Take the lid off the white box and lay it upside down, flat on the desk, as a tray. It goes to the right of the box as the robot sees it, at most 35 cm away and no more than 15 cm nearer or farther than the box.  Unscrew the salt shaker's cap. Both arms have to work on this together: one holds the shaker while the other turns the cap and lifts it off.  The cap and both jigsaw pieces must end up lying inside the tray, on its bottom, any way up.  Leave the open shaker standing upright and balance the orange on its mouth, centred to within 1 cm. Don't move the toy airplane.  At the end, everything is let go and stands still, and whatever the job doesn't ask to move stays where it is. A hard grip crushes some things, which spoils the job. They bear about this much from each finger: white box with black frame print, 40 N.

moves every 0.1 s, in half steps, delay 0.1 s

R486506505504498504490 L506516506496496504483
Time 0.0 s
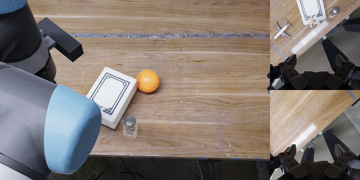C562 R579623305499600502573502432085 L454625306499600498575500434085

R471512511506498510490 L511532513492492506483
R431526525515494523490 L527574531479480513483
R394542537522490535490 L538614546471470521490
R358554548530488545500 L548646554465464524493
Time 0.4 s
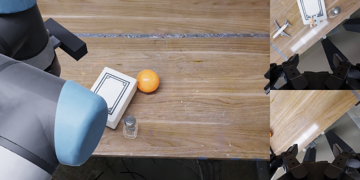C562 R576624307495600505574507433076 L456628308497600495577499437072

R333564555534484554500 L551664560463462526500
R319568560537484558500 L550670556465466524500
R311570562539482560500 L546668550469470521500
R307572562539482562500 L536654542477476517500
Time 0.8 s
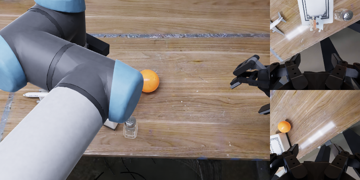C562 R558631314475595518574531440075 L462646315489597479586499449068

R307572562539482562500 L531638531483484511500
R305574559539482564500 L521608521490490508500
R305574557539482564500 L513584513494494504500
R309574554539482564500 L508556504496498502500
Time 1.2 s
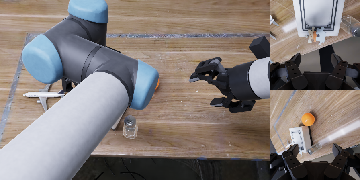C562 R535639323450581531566559453075 L465663320486595471590500456068

R312574552537482562500 L504534500
R330576542535482560500 L502520498
R348580533534484556500 L502512496
R377586523532484551500 L500508496
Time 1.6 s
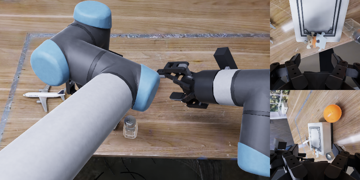C562 R514647331430560539551580468075 L466667321486594470590500457068

R401594514528486547500 L500508494
R430586503522488539500 L500506494
R454576494517490529500 L500506494
R472556489511492521500 L500506494
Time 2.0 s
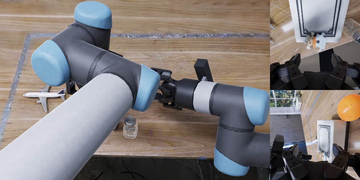C562 R502656335419541541537591481075 L466668321486594470590500457068

R484536489505496512500 L500506494
R492520492502498506500 L500506496
R496512494 L500504496
R498506496 L500504496
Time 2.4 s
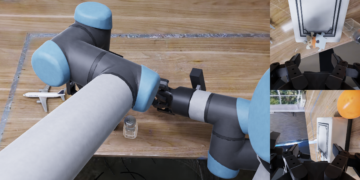C562 R500661334415534541531594485075 L466668320486594470590500457068

R498504496
R498504496
R498504496
R498504496
R498504496
R498504496
R498504496
R500504496
R500502498
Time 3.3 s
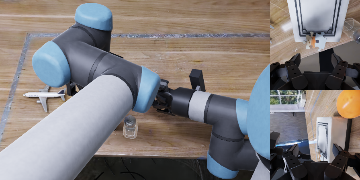C562 R499662334415534541531594485075 L466668320486594469590500457068

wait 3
R498508500 L498506500
R496518502 L498512500
R490544502 L498528500
R486566505 L498542500
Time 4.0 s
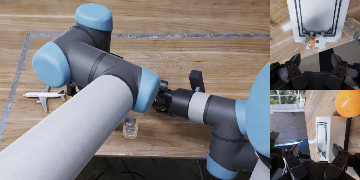C562 R499663334415534540531594485075 L466669320485594469590500457068

R482586507 L498550500
R478598509 L496554500
R476596509 L496546500
R471592511 L496538500
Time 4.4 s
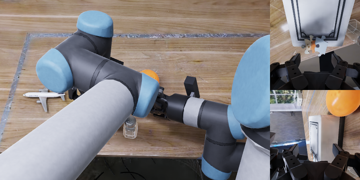C562 R497672334415534540531594485075 L466674320485594469590500457068

R467572515 L498524500
R463554516 L498514500
R463536518 L498508502
R465522518 L498504502
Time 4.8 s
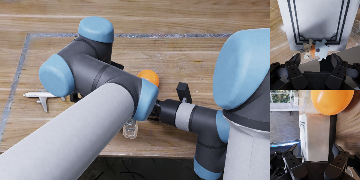C562 R493682335415534540531594485075 L466678320485594469590500457068

R471514517 L498502502500500500475
R477508515 L498502502500500500475
R485504511 L498500500500500500475
R492502508
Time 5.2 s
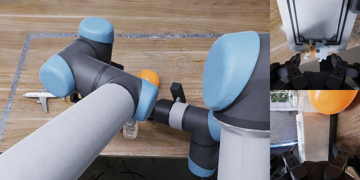C562 R490684337415534540531594485075 L466678320485594469590500457063

R496500506 L498500502500500500485
R498500504
R500500504 L496486502
R500500504 L494474502
R500500504 L484440501
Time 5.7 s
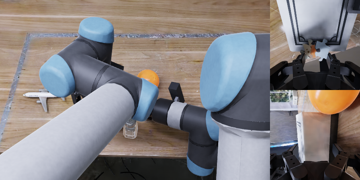C562 R489684337415534540531594485075 L466678320485594469590500457046

R500500504 L474410503
R500500504 L438400505
L401396510
L359408512
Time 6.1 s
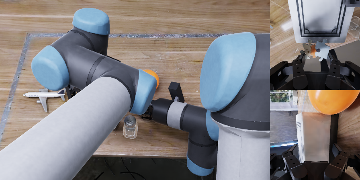C562 R489684338415534540531594485075 L463670320485594468590500457046

L325418514
L305428513
L293434515
L305440511
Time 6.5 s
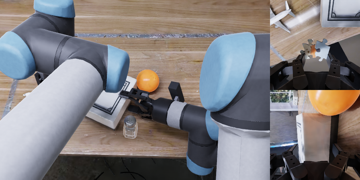C562 R489684338415534541531594485075 L444661321485594468590499457046

L319446510
L356456508
L390466507
L428478505
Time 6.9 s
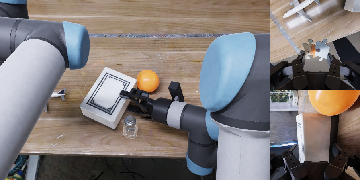C562 R489684338415534541531594485075 L423655322486594469590499457046

L456486504
L474492503
L486494501
L490496502
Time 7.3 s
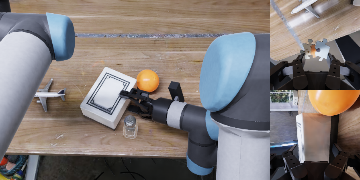C562 R489684338415534541531594485075 L417653323486594469590499457046

L494496502
L496496502
hold
hold
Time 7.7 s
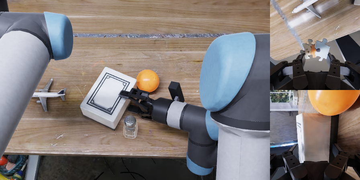C562 R489684338415534540531594485075 L416652323485594469590500457046

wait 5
R498498502
R496498504
R492498506
R490498508
R490494506
R492488506
R496490504502500500470
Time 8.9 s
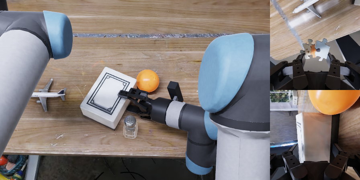C562 R488684338415534540531594484075 L416652323485594469590500457046

R498490504502500500470
R498492504502500500470
R498494504
R498494504502500500482
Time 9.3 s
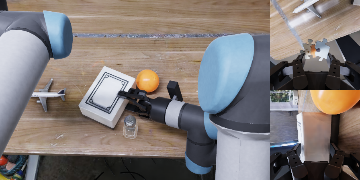C562 R488684338415534540531594485062 L416652323485594469590500457046

R498496504502500500484
R500496504502500500484
R500496504502500500484
R500496504
R500496504
R500496504
R500496504
R500496504
R500496502
hold
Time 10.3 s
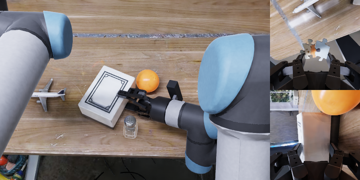C562 R487683339415534540531594485061 L416652323485594469590500457046

hold
R500490500
R500480498
R500470498
R500460498
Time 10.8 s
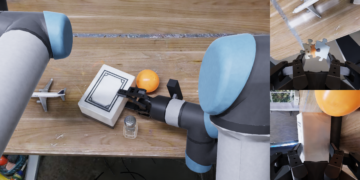C562 R487682339415534541531594486061 L416652323485594469590500457046

R500456498
R500452496
R500450496
R500450496
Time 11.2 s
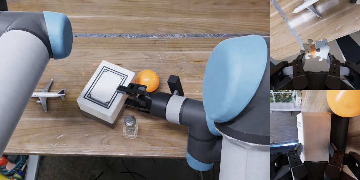C562 R487676339415534541531594486061 L416652323485594469590500457046

R500446496
R500444496
R500446496
R500448494
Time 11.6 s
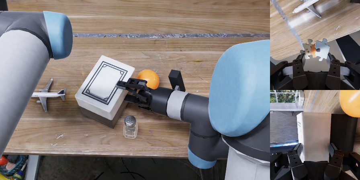C562 R487670339415534541531594486061 L416652323485594469590500457046

R500462494
R500476494
R500488496
R500498496
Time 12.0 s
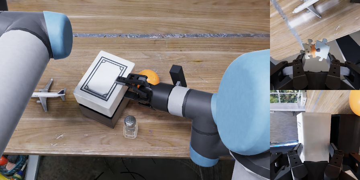C562 R487664339415534541531594486061 L416652323485594469590500457046

R500502496
R500504496
R500504498
R500506498
R500506498
R500504498
R500504498
R500504498
R500504498
R502492500
R504478500
R510444500
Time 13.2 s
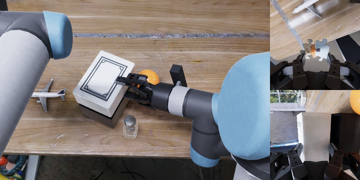C562 R487663339415534541531594486061 L416652323485594469590500457046

R516412503498500498490
R542400506495498486490
R564396509491498476490
R596420512488496459490
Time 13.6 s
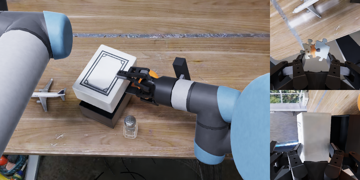C562 R489655339416536540532593485061 L416652323485594469590500457046

R592444508488494459490
R620464509482492445490
R640478510479490433490
R662484513474488419490
